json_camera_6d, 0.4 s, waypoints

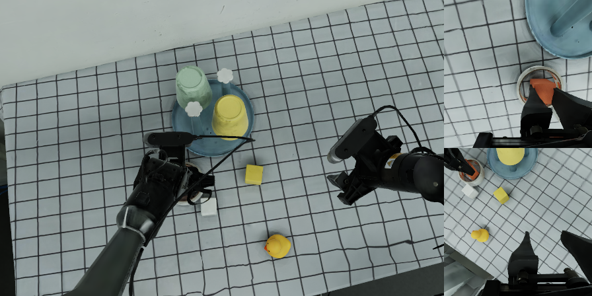R 226 34 678, -26 1 97, 69 -70 19, 58. L -82 67 764, 4 10 99, 100 -2 -4, 27. Camera 778, -3 -28 -96
{"right": {"position": [0.226, 0.034, 0.678], "rotation": [-0.679, -0.713, -0.174, 0.686, -0.701, 0.194], "gripper": 0.058}, "left": {"position": [-0.082, 0.067, 0.764], "rotation": [-0.011, -0.995, 0.101, 0.999, -0.016, -0.039], "gripper": 0.027}}

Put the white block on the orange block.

{"right": {"position": [0.226, 0.034, 0.678], "rotation": [-0.679, -0.713, -0.174, 0.686, -0.701, 0.194], "gripper": 0.057}, "left": {"position": [-0.082, 0.068, 0.764], "rotation": [-0.011, -0.995, 0.101, 0.999, -0.016, -0.039], "gripper": 0.049}}
